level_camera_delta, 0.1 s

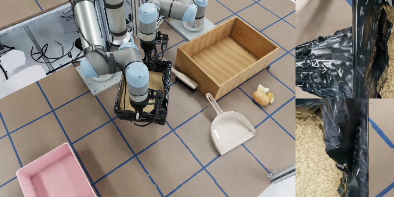R -38 907 473, 0 100 1, -12 1 -99, 7. L 0 905 788, 0 100 0, -12 0 -99, 7. Camera 1098, 0 85 52, 100 0 0

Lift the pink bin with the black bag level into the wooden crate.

R500475501500500500493 L501475501500500500493
